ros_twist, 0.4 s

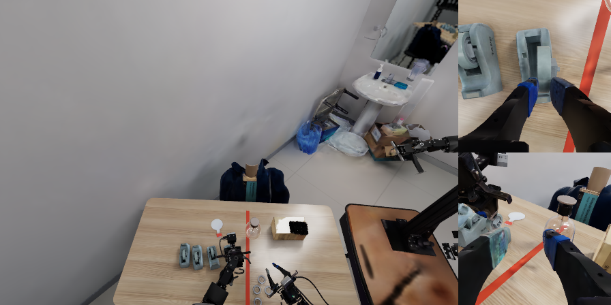R 246 -96 194, 80 61 2, 60 -79 9, 32. L 330 81 114, 44 9 -89, 19 -98 0, 12. Camera -69 66 1278, 68 4 -73, 6 -100 -1

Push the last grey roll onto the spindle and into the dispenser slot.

right_twist: {linear: {x: -0.007, y: -0.026, z: 0.010}, angular: {x: 0.10, y: 0.10, z: -0.09}}
right_gripper: {position: 0.033}
left_twist: {linear: {x: 0.011, y: 0.007, z: -0.010}, angular: {x: -0.01, y: 0.05, z: 0.16}}
left_gripper: {position: 0.000}
